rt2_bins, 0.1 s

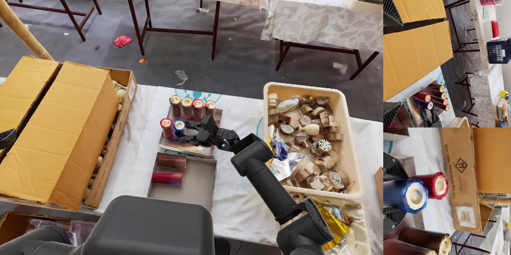R 497 76 77, 22 87 -44, 97 -24 0, 43. L 266 435 446, 75 -32 -58, -39 -92 1, 108. Camera 99 -52 923, 44 9 -89, 20 -98 0

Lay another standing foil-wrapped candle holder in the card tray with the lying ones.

0 128 127 131 129 127 128 194 128 128 128 128 128 128 0
